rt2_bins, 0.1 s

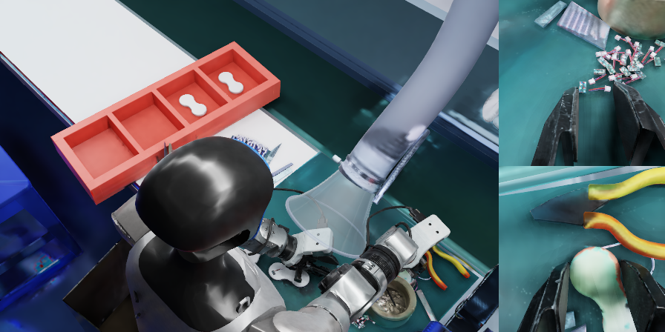R 410 -133 11, 50 -11 -86, -22 -98 0, 37. L 282 -33 8, 50 -69 -52, -81 -59 0, 23. Camera -162 -245 989, 41 42 -81, 72 -70 0

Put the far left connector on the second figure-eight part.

0 128 131 129 128 128 134 180 128 129 130 128 128 128 201
